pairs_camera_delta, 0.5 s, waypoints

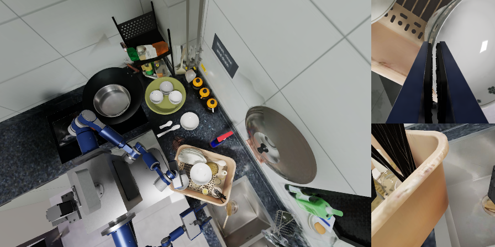R 139 568 1072, 83 -32 45, 34 94 4, 86. L -46 335 1099, 9 28 96, 27 92 -30, 2. Camera 1353, 0 -26 -97

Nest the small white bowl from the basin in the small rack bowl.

R: position x=+1 y=+0 z=+0 rotation rx=+0.2 ry=-0.2 rz=+0.1 | L: position x=+0 y=+2 z=+1 rotation rx=+0.2 ry=-0.3 rz=+0.3 grip=-2
